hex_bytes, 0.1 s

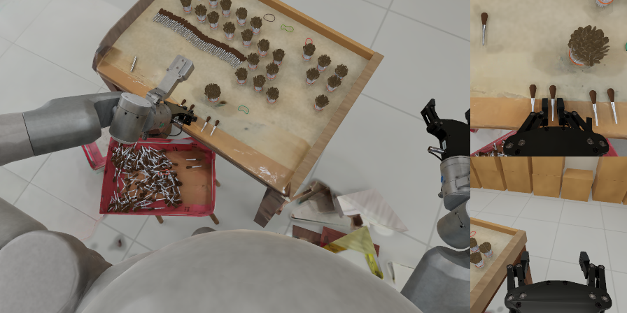R 438 593 297, 26 27 93, 96 -1 -27, 69. L -130 778 389, 29 83 48, 86 0 -51, 12. Camera 791, 0 95 32, 100 0 0

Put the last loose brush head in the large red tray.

80080080080080080000082E7F67B97FD7F8800D2A
